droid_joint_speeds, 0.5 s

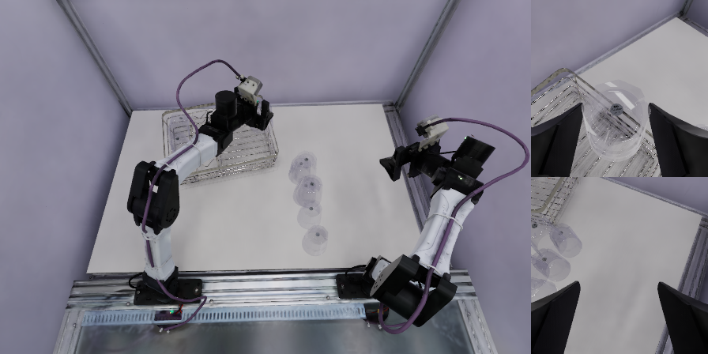R joints -37 63 62 -37 -56 -34, 298 -365 279, 85 40 -34, 43 -90 0, 90. L joints -26 115 91 11 13 3, 529 5 234, 76 -62 -21, -63 -77 0, 72. Camera -156 -6 947, 51 1 -86, -3 -100 -2

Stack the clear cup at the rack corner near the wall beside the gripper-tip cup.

[0.00, 0.00, 0.00, 0.00, 0.00, 0.00, 0.00, -0.23, -0.29, -0.27, -0.02, -0.28, -0.05, 0.65]
